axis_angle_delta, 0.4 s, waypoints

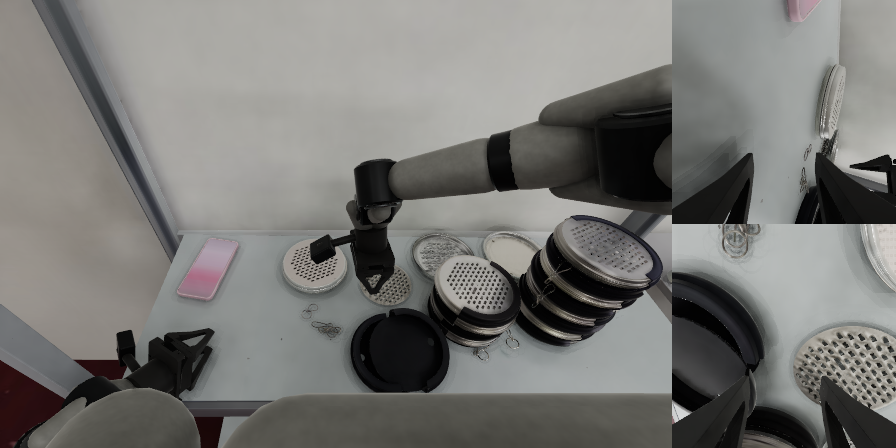R 440 -20 86, -19 -9 -98, 98 8 -20, 44. L 339 284 34, 79 -45 -42, 37 -20 91, 39. Base. Camera 65 63 618, 71 -2 -71, -1 -100 2

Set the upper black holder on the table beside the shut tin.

right position: -2.0 -2.9 0.7; rotation: -0.79 0.60 -0.10 3.4; gripper: 4.4
left position: 0.1 0.0 0.1; rotation: -0.51 -0.36 0.78 0.5; gripper: 4.0
base: 0.0 0.0 0.0
